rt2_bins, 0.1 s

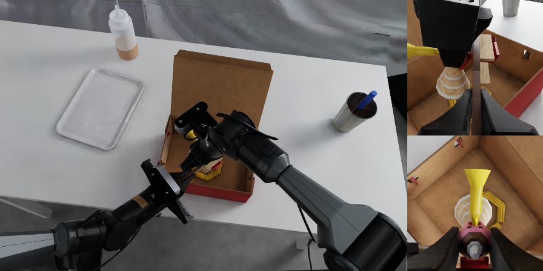R 275 20 168, 22 21 -95, 75 -66 3, 28. L 210 47 149, 71 -58 -40, -67 -72 -15, 7. Camera -2 14 851, 42 2 -91, 14 -99 5

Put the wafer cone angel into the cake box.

0 128 128 128 128 128 128 255 128 128 127 128 128 129 255
